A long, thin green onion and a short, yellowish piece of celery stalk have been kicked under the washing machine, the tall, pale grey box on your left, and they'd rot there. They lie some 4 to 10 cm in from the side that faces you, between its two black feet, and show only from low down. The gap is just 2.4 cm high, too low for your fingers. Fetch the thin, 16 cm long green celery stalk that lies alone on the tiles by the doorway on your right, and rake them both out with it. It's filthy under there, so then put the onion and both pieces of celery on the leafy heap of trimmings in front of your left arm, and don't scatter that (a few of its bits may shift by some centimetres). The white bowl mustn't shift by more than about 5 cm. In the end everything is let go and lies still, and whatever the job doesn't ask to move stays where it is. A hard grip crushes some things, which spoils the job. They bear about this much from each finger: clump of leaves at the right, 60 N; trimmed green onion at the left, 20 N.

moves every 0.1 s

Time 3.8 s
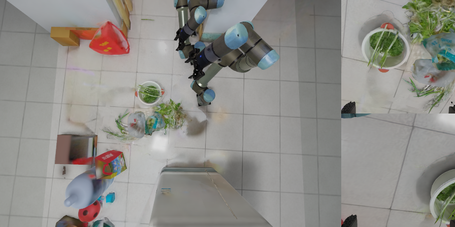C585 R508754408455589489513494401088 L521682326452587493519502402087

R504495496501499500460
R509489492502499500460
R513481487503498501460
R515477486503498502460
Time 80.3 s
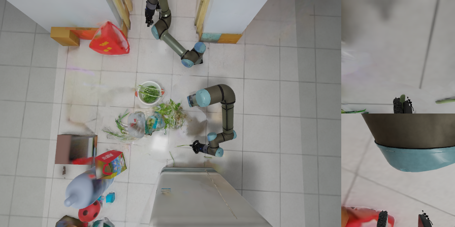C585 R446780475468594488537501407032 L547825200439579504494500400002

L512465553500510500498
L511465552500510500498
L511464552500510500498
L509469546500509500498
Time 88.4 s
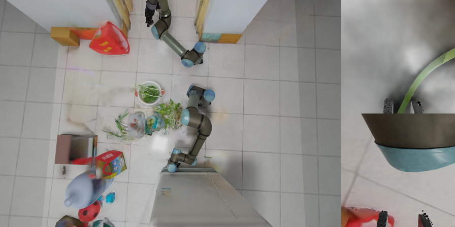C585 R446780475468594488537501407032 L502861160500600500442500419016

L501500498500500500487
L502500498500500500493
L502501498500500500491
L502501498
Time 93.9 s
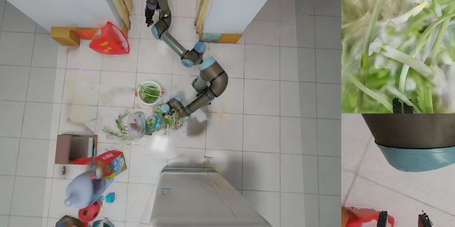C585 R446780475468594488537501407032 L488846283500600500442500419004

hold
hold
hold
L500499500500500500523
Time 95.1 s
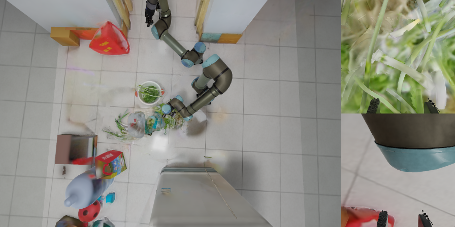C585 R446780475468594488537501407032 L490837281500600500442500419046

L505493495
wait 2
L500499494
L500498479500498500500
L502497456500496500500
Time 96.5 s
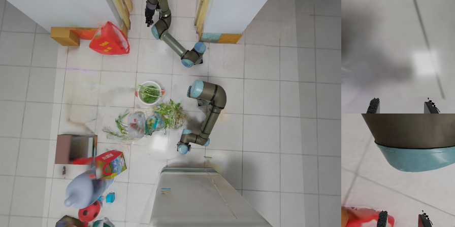C585 R446780475468594488537501407032 L526834199500600500465499406046

L575502431501492500500
L591504432501492500500
L583503439500492500500
L582504452500493500500
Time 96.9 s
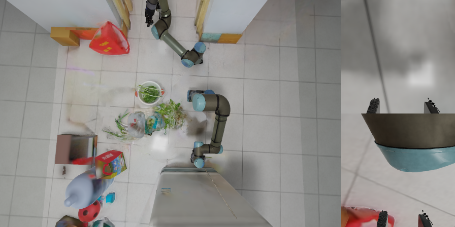C585 R446780475468594488537501407032 L554835177499600500474500404046

L590504457500493500500
L619506449500491500500
L602507466500492500500
L579505478500494500500
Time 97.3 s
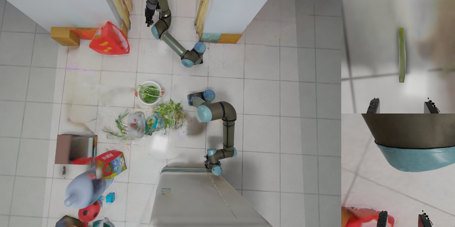C585 R446780475468594488537501407032 L587837163499600500482500402046

L549503488500497500500
L522501495
L505501498
hold
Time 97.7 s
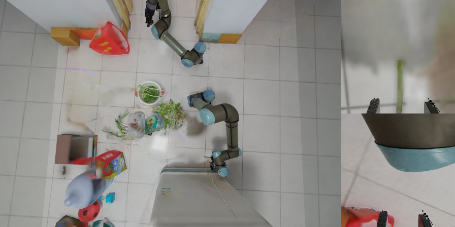C585 R446780475468594488537501407032 L599837160499600500485500401046

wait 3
L500515498
L499548497
L497578499500499500500
L496573502
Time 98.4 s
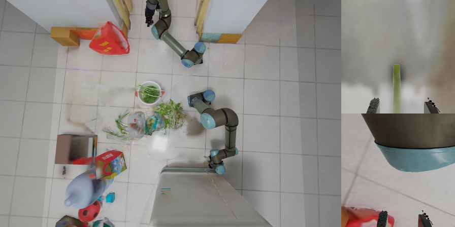C585 R446780475468594488537501407032 L599851159499600500485499401046

L497539503
L498511502
hold
hold
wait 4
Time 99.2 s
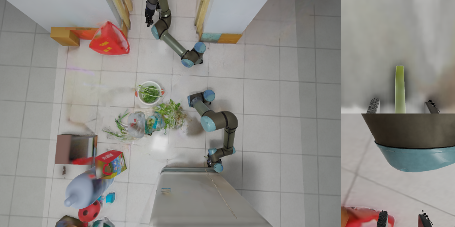C585 R446780475468594488537501407032 L598861160499600500486500401046

L499500500500500500481
L498500500500500500481
L499500500500500500469
L500500500500500500485
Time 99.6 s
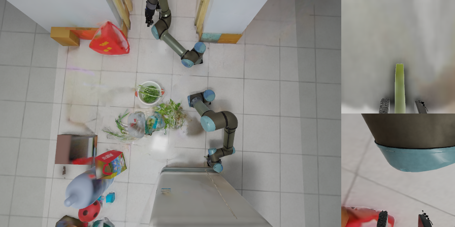C585 R446780475468594488537501407032 L598861160499600500486500401026

L501499500500500500474
L502499500500500500486
L502499500500500500487
L502500500500500500493
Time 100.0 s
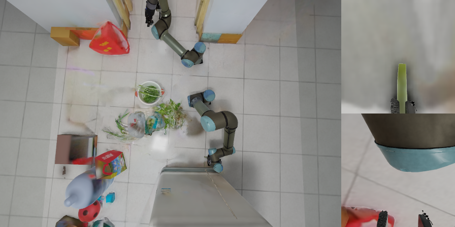C585 R446780475468594488537501407032 L598861160499600500486500401007

L499488501500501500493
L498476503500502500493
L488466514500508499493
L480465524500513499493
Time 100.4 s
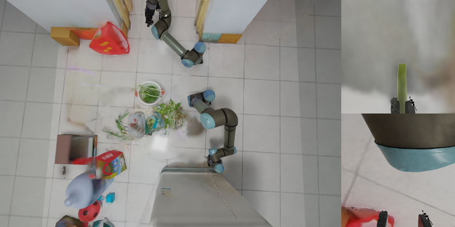C585 R446780475468594488537501407032 L596853163500600500480500402007

L476471528500516500493
L480477524500513500493
L488488513500508500493
L494494506500503500493
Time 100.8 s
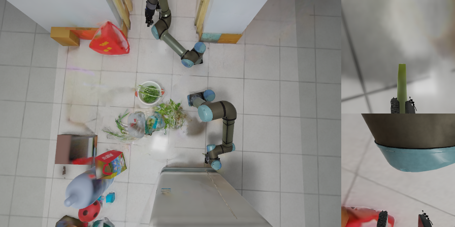C585 R446780475468594488537501407032 L589845170500600500466500406007

hold
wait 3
L494500501
L475499506500501500493
L447497515500503500493
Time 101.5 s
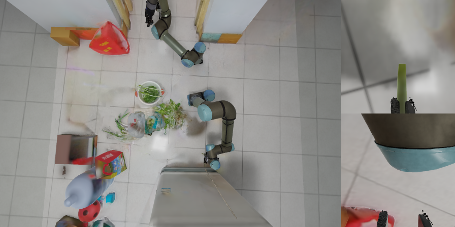C585 R446780475468594488537501407032 L584845172500600500466500406007

L419494527500505500493
L399493541500506500493
L385492556500507500493
L379493574500507500493
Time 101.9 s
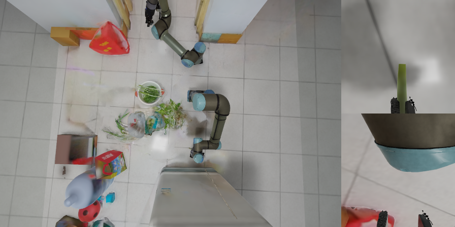C585 R446780475468594488537501407032 L548843187500600501459500409007

L381493590500508500493
L388494606500508500493
L400495618499509500493
L416496625499509500493
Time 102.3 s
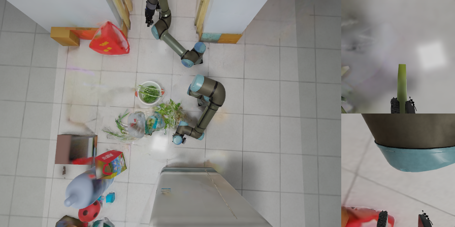C585 R446780475468594488537501407032 L509841226500600500450500414007

L434498627500509500493
L452499623500508500493
L468501615500507500493
L481501602500506500493
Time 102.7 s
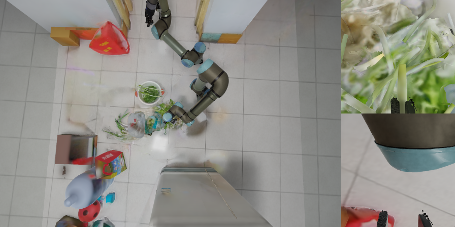C585 R446780475468594488537501407032 L493840265500600500442500418007

L491502583500505500493
L497502563500504500493
L500502538
L501501517
